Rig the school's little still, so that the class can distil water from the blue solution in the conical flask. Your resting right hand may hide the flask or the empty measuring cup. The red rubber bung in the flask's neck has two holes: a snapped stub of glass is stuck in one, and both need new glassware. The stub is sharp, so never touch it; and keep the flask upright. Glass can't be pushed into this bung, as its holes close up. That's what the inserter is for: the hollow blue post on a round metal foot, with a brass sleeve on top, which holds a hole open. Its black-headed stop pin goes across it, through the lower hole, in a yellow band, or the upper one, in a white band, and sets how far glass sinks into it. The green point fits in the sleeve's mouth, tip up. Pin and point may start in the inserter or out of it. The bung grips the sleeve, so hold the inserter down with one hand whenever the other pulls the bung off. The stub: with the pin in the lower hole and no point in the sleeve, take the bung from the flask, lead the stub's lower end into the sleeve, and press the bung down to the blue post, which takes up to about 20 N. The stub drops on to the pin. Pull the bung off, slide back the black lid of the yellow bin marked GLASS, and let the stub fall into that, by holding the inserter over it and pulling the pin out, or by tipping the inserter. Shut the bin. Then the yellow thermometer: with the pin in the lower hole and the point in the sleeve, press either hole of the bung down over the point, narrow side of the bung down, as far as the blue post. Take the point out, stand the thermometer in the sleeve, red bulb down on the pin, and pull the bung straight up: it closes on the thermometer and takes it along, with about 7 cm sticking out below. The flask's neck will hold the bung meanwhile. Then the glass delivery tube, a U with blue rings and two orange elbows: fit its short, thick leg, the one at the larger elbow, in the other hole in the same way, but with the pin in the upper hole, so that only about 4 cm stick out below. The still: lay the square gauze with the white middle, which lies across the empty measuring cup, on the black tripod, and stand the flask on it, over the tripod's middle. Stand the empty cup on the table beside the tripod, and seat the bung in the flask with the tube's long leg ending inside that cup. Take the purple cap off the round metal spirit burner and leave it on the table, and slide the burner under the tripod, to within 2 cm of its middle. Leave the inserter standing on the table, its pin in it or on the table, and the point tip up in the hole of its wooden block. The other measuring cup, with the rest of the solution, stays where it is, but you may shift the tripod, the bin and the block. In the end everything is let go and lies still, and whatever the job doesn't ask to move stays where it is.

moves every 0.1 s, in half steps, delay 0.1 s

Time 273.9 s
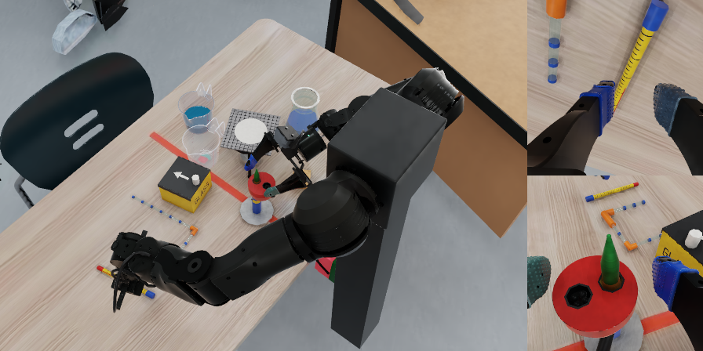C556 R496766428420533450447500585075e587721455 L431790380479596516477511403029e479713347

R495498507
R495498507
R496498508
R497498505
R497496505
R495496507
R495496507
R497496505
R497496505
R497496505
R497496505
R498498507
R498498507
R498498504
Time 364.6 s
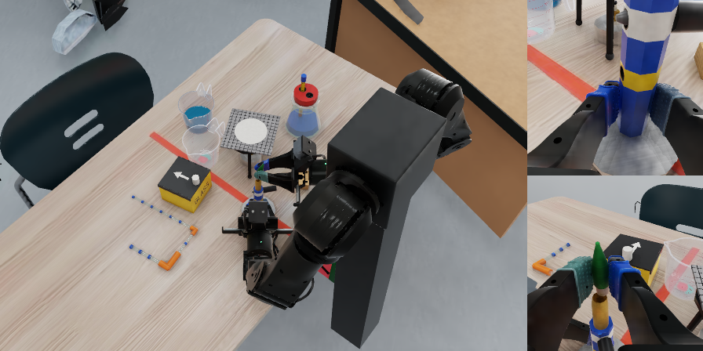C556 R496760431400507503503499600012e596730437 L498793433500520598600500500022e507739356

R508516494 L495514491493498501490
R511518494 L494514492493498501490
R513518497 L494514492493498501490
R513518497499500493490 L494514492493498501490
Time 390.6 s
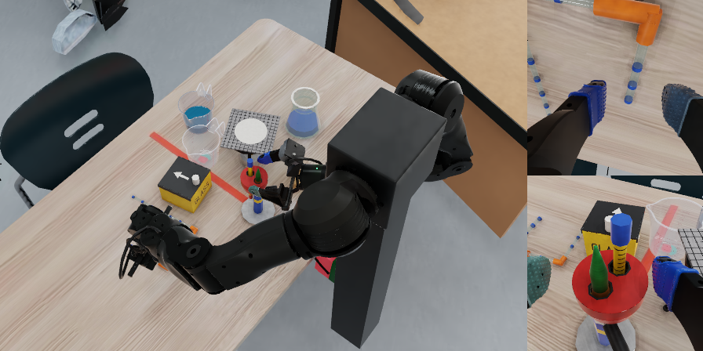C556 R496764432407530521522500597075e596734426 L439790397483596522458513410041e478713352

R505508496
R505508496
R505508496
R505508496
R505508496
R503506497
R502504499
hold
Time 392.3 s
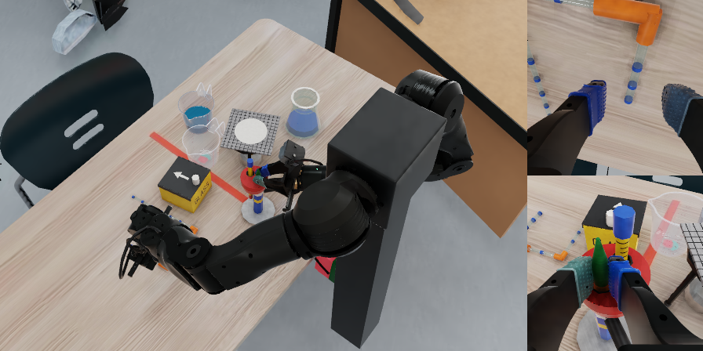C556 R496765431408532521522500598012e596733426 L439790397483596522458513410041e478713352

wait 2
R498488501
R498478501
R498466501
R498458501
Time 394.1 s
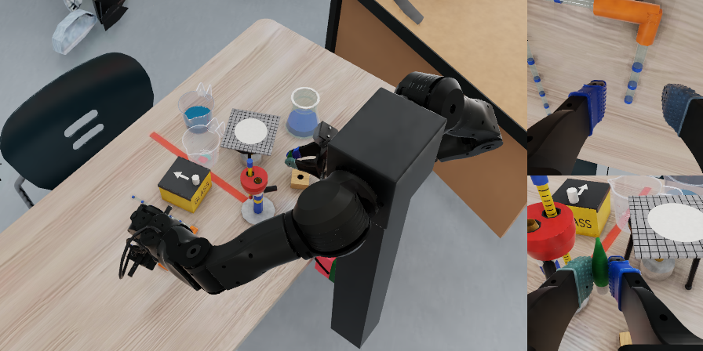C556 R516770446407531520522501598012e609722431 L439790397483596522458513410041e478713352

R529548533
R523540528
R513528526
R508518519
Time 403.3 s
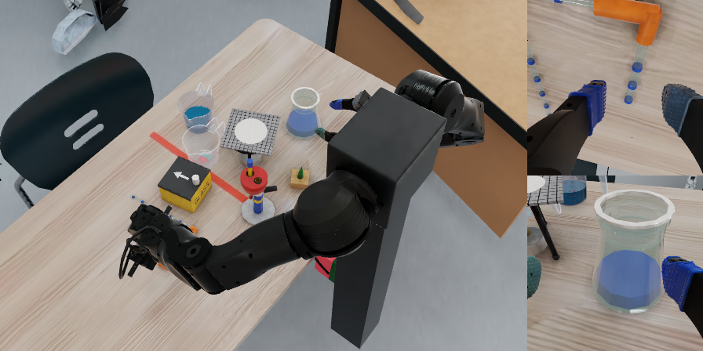C556 R538779487411519542543501590089e604724437 L439790397483596522458513410041e478713352

R503494526
R502492524501504502500
R505494525
R503494523
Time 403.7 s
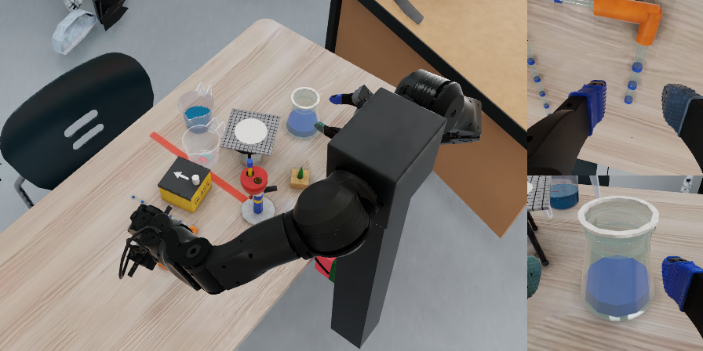C556 R538778490412518543544501590089e603725438 L439790397483596522458513410041e478713352

R503494523502504499500
R502496519
R503496513
R505498509
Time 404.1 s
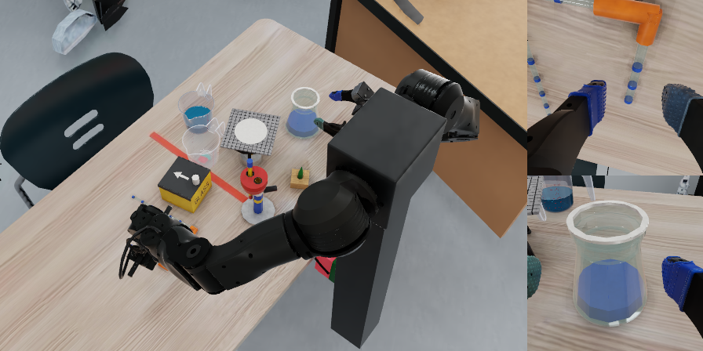C556 R538777492412518544545501589089e602725439 L439790397483596522458513410041e478713352

R505498509
R503498507
R503498507
R502496509
R502498509
R503498507
R503498507
R503498507
R503498507
R502498506
R502498506
R503496507
R502496506
R503498507
R503498507
R502498506
R502498506
R502496506
R502496506
R503498507
R503498507
R503498507
R479504515
R462510523
R455510518
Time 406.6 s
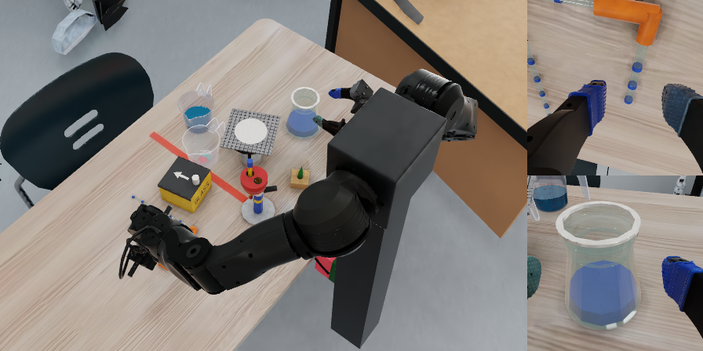C556 R535777496413517545546499589089e599726440 L439790397483596522458513410041e478713352

R465516508
R480512504
R481508505
R485510507
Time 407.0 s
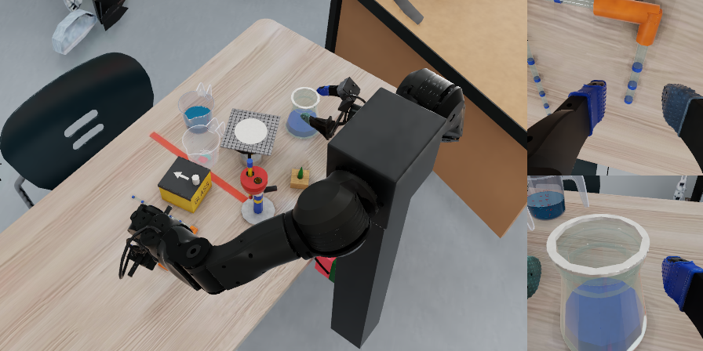C556 R530779498413517545546499589089e594729441 L439790397483596522458513410041e478713352

R482508507
R485506504
R485506504
R485506504
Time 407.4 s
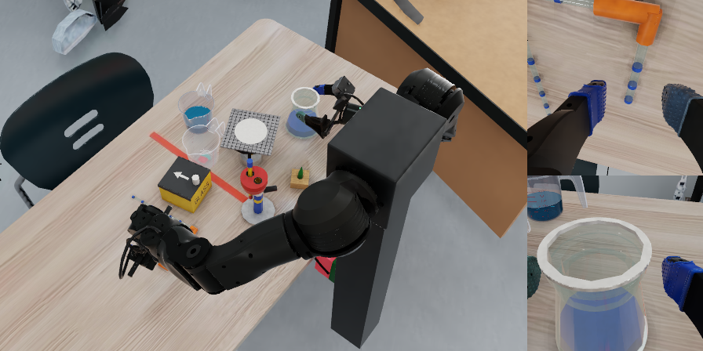C556 R527780500413517545546500589089e591729442 L439790397483596522458513410041e478713352

R485506504
R490506500
R496506498
R497506497
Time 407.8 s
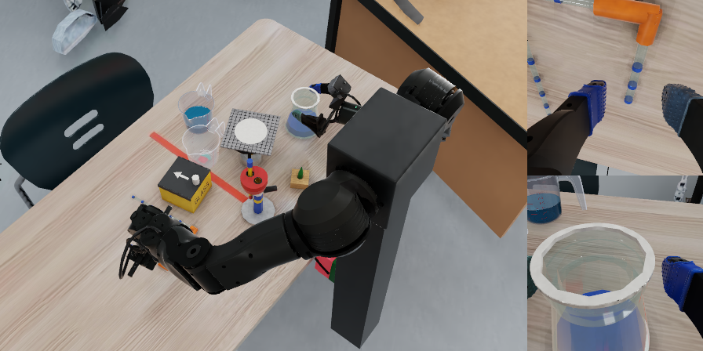C556 R525780500413517546546500589089e589730443 L439790397483596522458513410041e478713352

R497504497
R497504497
R497504497
R497502497
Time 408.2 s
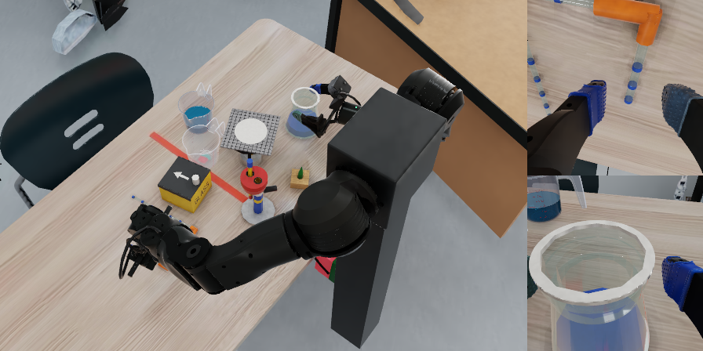C556 R525780500413518546546500589089e589730443 L439790397483596522458513410041e478713352

R496502498
hold
R497502497
R497502497
R497502497
R497504497
R499504496
R497502497
R497502497
R500504497
R500504497
R497502497
R497502497
R499502496
R500504497
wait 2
R497502497
R497502497
R501506494
R500510490
R500508490
R501506494
hold
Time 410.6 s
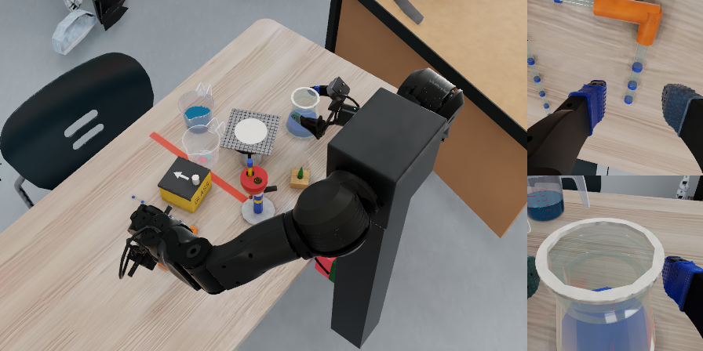C556 R524781499412517545546500589089e588730443 L439790397483596522458513410041e478713352

hold
hold
hold
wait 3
R500500500500502500460 L498520501504500512484
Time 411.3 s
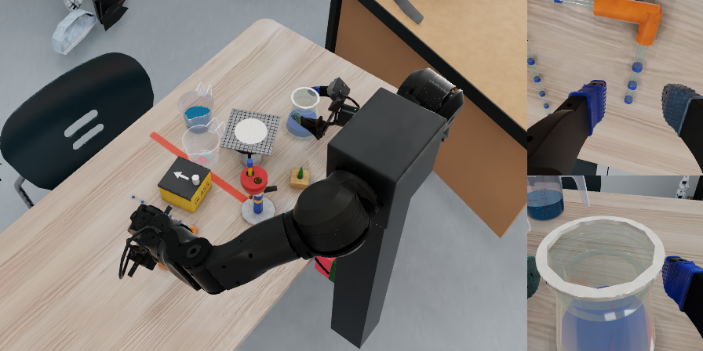C556 R525781499412517545546500589089e588730443 L439790397483596522458513410041e479714352

R500500500500502500460 L496540501512500524484
R500500500498500501460 L507550497508500516491
R500500497498500501460 L511548494503500510500
R499500498498500501460 L504538502502500506500
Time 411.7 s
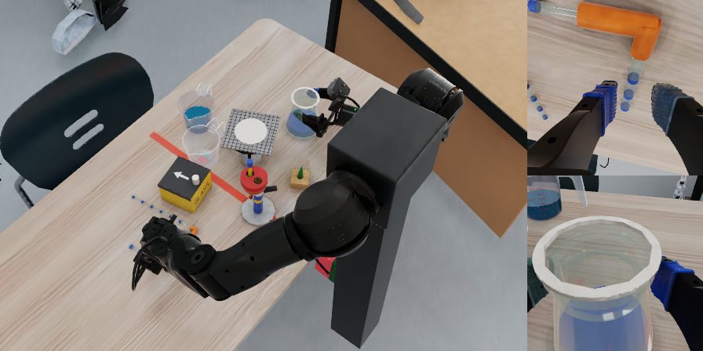C556 R525781500413517546547499588070e588730443 L438798397469591527457511411026e481717352

R499500498498500501460 L504536502
L503522503
L504508502
R497484503500500503490 L504504502
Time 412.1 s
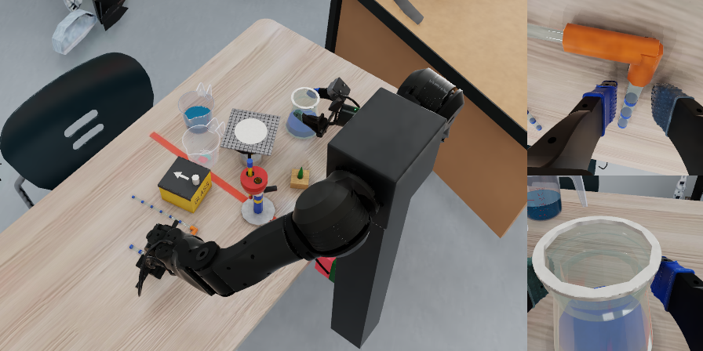C556 R525781500413517546547499588070e589730442 L438802397468591527457512411026e482720354

R495470507502500506490 L504504499
R494450505502498506490 L506504501
R496428514505502509490 L506504501
R494404518509502511490 L504504499
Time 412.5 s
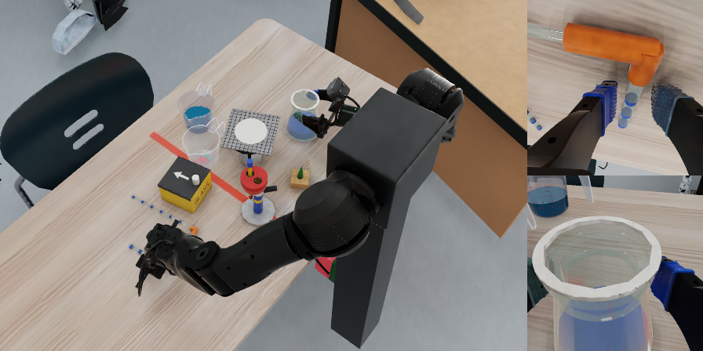C556 R525778498413520545546501589070e594728442 L438802397468591527457512411026e482720354

R491392518509502511490 L504504499
R493396511506500508490 L504504499
R491398508506498508490 L504504499
R488396504506498508490 L504504499
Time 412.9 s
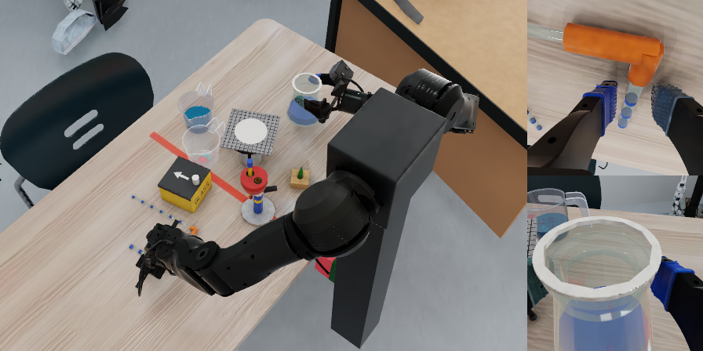C556 R525764498413520545546501589070e603721443 L438802397468591527457512411026e482720354

R488398504508500509490 L506504501
R472406491508498509490 L506504501
R458416480506498508490 L504502502
R464434481506498508490 L503502500
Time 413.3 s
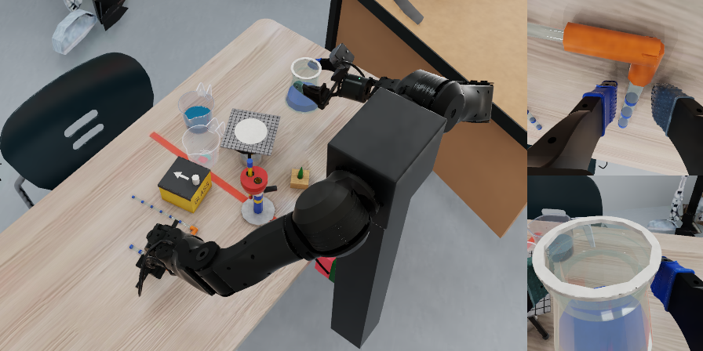C556 R521751496413519546547501588070e607716444 L438802397468591527457512411026e482720354

R457450476508498509490 L503502500
R449466472507500505490 L504502502
R436466459505498509490 L504502502
R432464455504496512490
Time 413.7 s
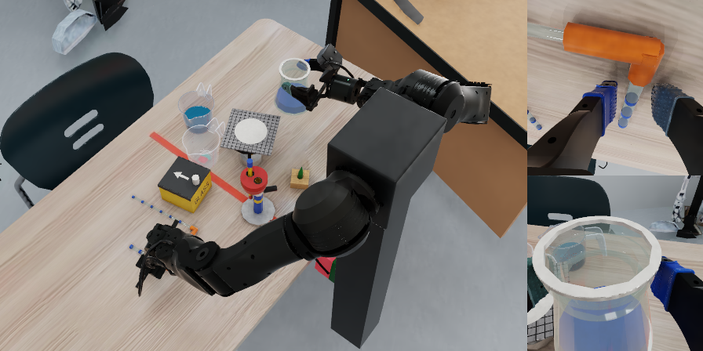C556 R513748490413519546547500588070e605719443 L438802397468591527457512411026e482720354

R435468458505498509490 L503504500
R432468455505498509490 L503502500
R452466472506498511490 L503502500
R453468474506498511490
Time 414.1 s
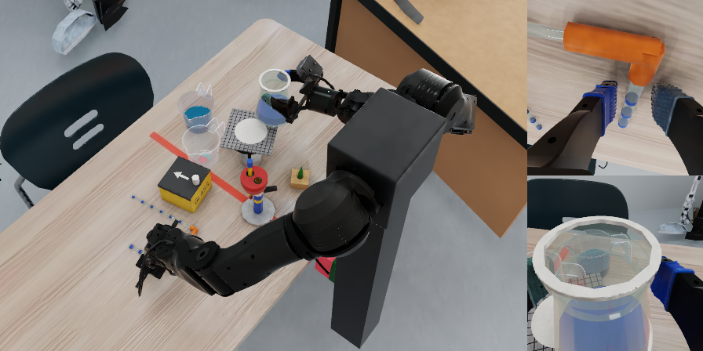C556 R502747481412518545546502589070e599725442 L438802397468591527457512411026e482720354

R450472473508500507490
R441470463505496509490 L504502502
R457470473505496509490 L503502500
R466470484506492511490
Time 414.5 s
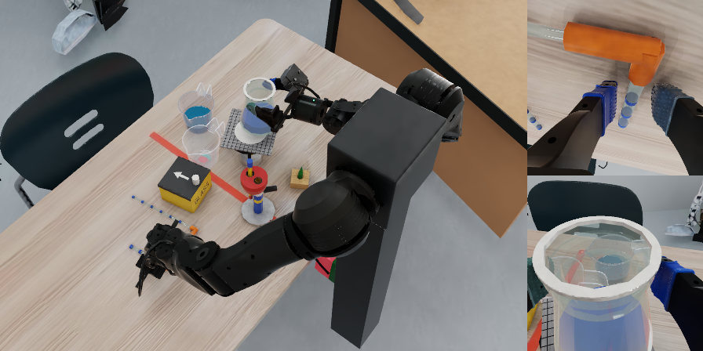C556 R494748475412519544545501589070e593729441 L438802397468591527457512411026e482720354

R469476487506490508490 L503502500
R471478487506488508490 L503502500
R478476492506492508490 L503502500
R487480500506496508490 L503502500
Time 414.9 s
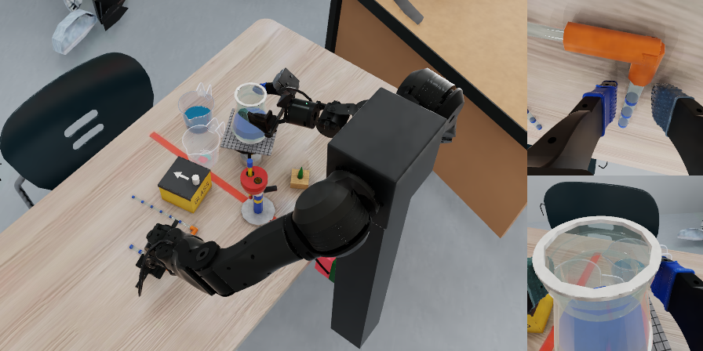C556 R491749472410519538539501592070e591730441 L438802397468591527457512411026e482720354

R491484505505496509490 L503502500
R492488506505496509490 L503502500
R492488506506498508490 L503502500
R491486505506498508490
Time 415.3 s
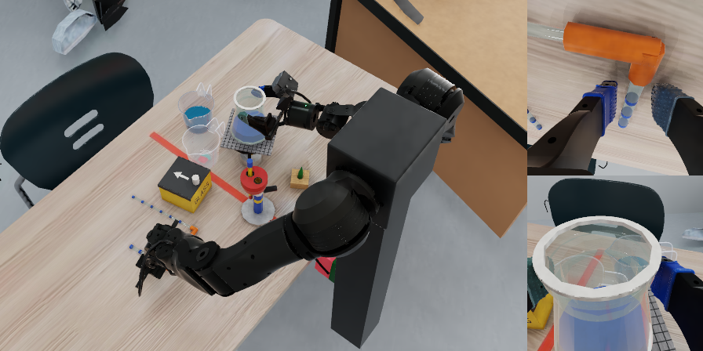C556 R491751472409519537538501593070e590730441 L438802397468591527457512411026e482720354

R490482503506498511490
R491476505506498511490 L504502502
R491472505505500509490 L504502502
R491470505505500509490
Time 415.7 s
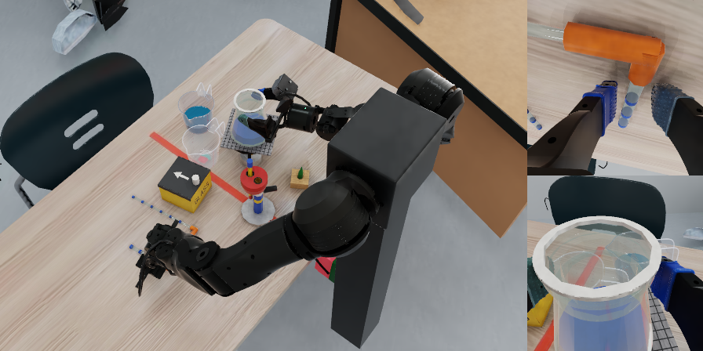C556 R490753472409519536537501593070e590731441 L438802397468591527457512411026e482720354

R493470503505500509490
R493470503505500509490
R493470503505498509490
R493472503505498509490
R491470505506500508490
R492470506506500508490
R492470506506500508490
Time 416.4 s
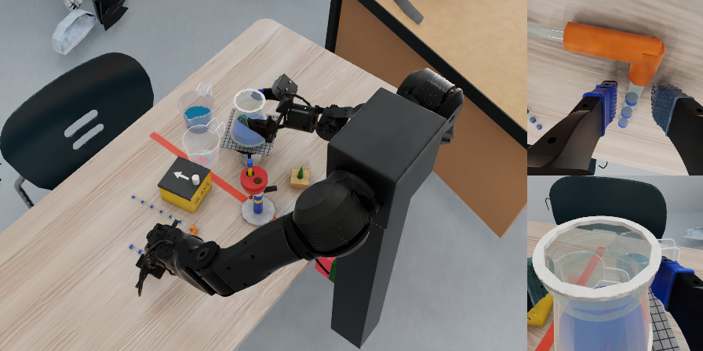C556 R490753472409519536537501593070e590731441 L438802397468591527457512411026e482720354

R491470505506500511490
R493470503506500511490
R493470503505498509490
R493472503506498508490
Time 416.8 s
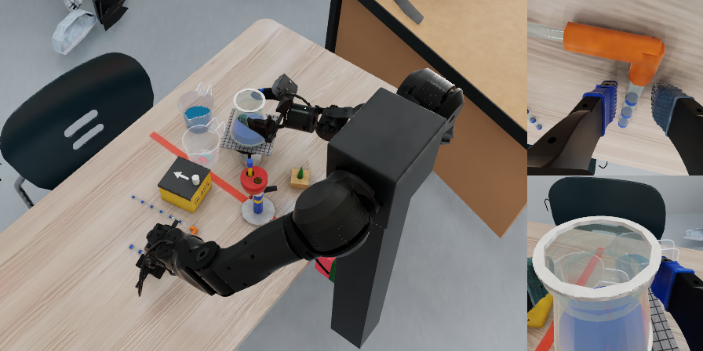C556 R490753472409518536537501593070e590731441 L438802397468591527457512411026e482720354

R493472503506500508490
R494472505506500508490
R492472506505500509490
R494472505505500509490
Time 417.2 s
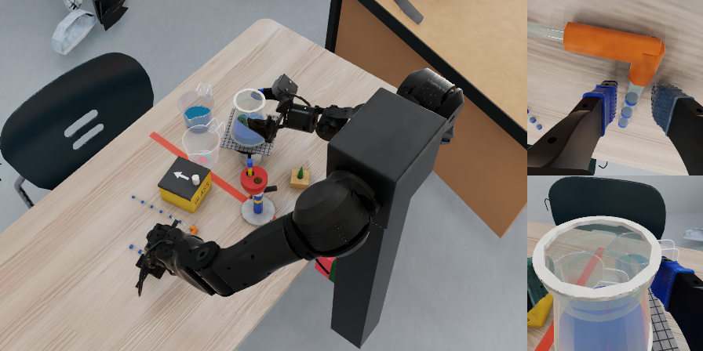C556 R490753472409518536537501593070e590731441 L438802397468591527457512411026e482720354

R494472505505500509490
R494472505505500509490
R494472505505500509490
R494472505505500509490
R494476505505500506490
R495480507
R498488504
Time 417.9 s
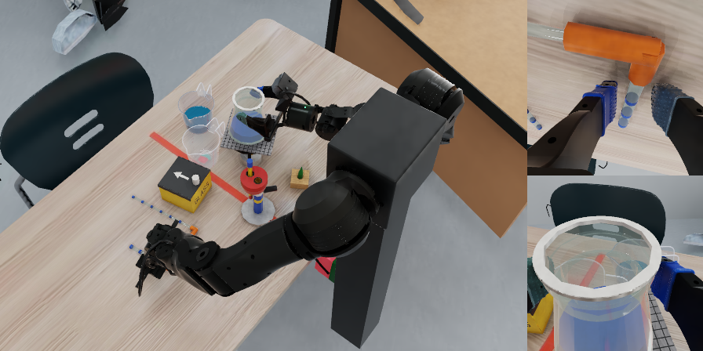C556 R489750472408515536537500593070e590731441 L438802397468591527457512411026e482720354

R500492503
R500492503
R498508501502498499490 L503500500
R500522500 L503498500
R501522502
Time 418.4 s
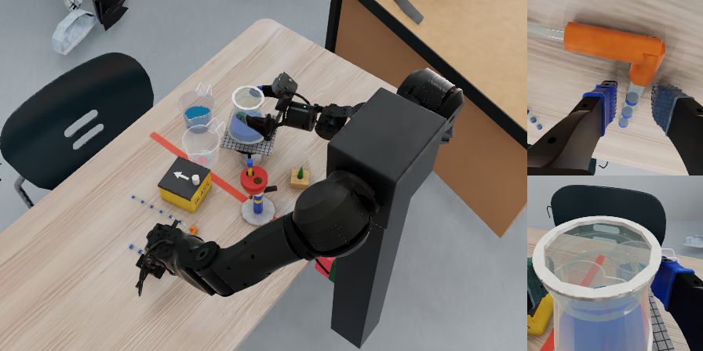C556 R490752472408515536536500593070e590731441 L438802398468591528456512411026e482720354

R501522494499498496490
R501520494 L499500496
R501518494 L499498496
R502516496497500497490 L497500497
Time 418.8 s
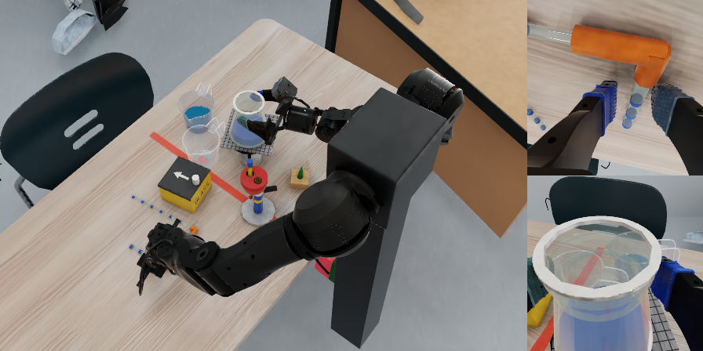C556 R490755472408518536536499593070e589731441 L439802398469591528456512411026e482720354

R502516493 L497500497
R503516495497500497490 L496498495
R505520493 L495498494
R507524492498498494490 L496498495
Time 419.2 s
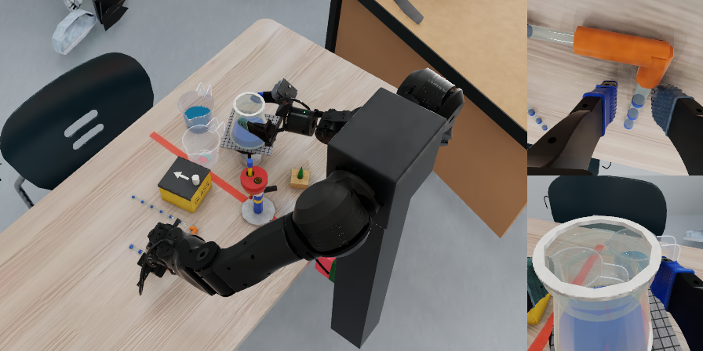C556 R490756472408517536536500593070e589731440 L439802398469591528456513411026e482720354

R507528492497498493490 L496498495
R507526492497500493490 L497500497
R505522493497500493490 L496500495
R505522493497500493490 L496498495
R508524494497500493490 L495498494
R506524495497500493490 L496500495
R506524495497500493490 L496500495
R508524494497500493490 L495498494
R507524492497500493490 L495498494
R506524495497500493490 L496498495
R506524495497500493490 L496498495
R507524492497500493490 L496500495
R507522492497500493490 L496500495
R506524495497500493490 L496498495
R506524495497500493490 L495498494
R508524494497500493490 L496498495
R507524492497498493490 L496500495
R506524495497500493490 L497500497
R506524495497500493490 L496498495
R507522492497500493490 L495498494
R508522494495500494490 L496498495
R506524495497500493490 L497500497
R506522495497500493490 L497500497
R508524494497500493490 L496498495
R508524494497500493490 L496498495
R506524495497500493490 L496498495
R506524495497500493520 L496500495500500500474
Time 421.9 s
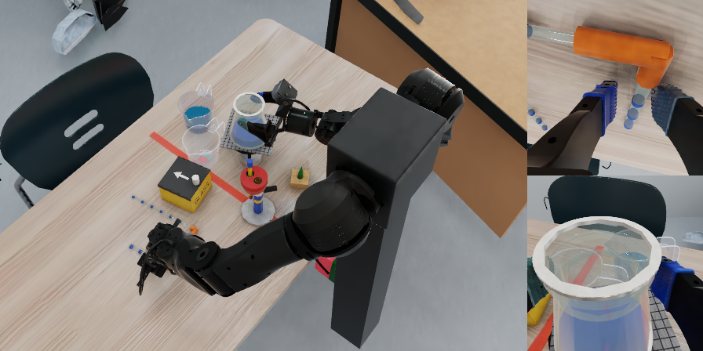C556 R490756472408517536536499593070e589732440 L439802398469591528456513411026e482720354

R506524495497500493520 L496500495500500500474
R507524492495498494516 L496498495498498501488
R508524494495500491500 L495498494498498501491
R509526495495500491500 L495498497498498501491
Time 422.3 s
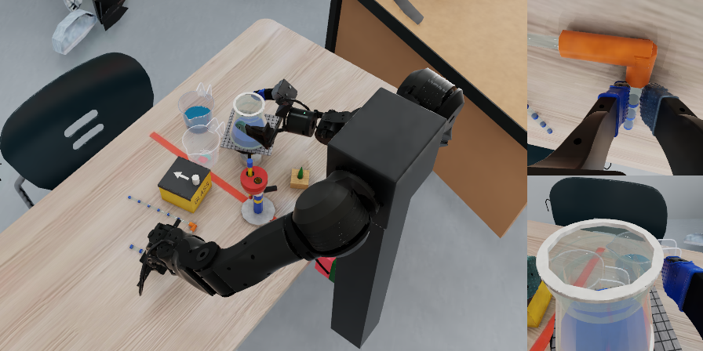C556 R490756472408516535536499593088e589732440 L439802398469591528456513411010e482720354

R507526497495500491500 L495498497500498500491
R507526497495500491500 L495498497
R509526495495500491500 L496498495
R509526495495500491500 L495498494
R535522482495498491500 L495498497
R560518466497496490500 L495498497
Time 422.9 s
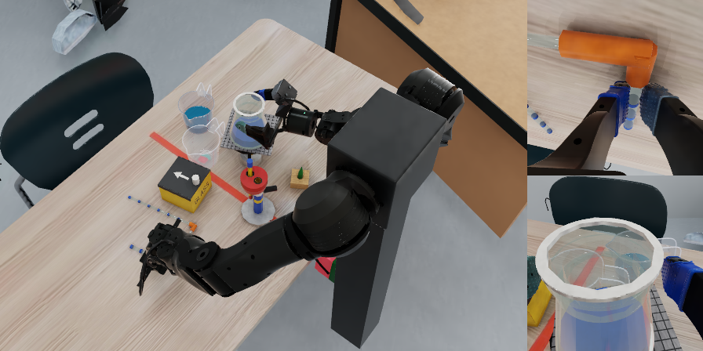C556 R490755470407516534535500594088e591731440 L439802398469591528456513411010e482720354

R559522471496496488500 L496498495
R548526461496488488500 L495498494
R547528447497478487500 L495498497
R547538447496478483500 L495498497
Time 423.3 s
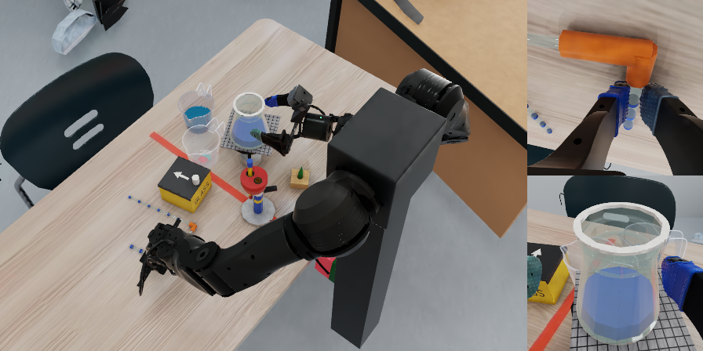C556 R500756463405518526527499596088e599726440 L439802398469591528456513411010e482720354

R544536443497478484500 L490484488496500495491
R544538431496472485500 L482470478494500492491
R541540439495476484500 L478466476494500492491
R531540439496476483500 L470462473496498488491
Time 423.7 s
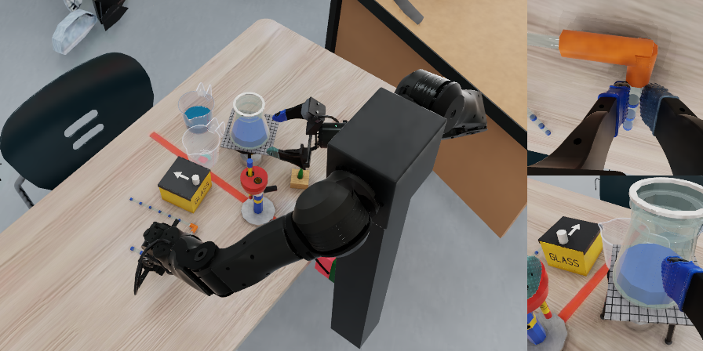C556 R506758452403523511511498599088e605721441 L439799395475594525456512411010e481718354

R523542427496470483500 L467456472496498483491
R519540444496478483500 L465464476497494493491
R501540453497480484500 L483468495504488492491
R483544444497476484500 L508470507510486484491
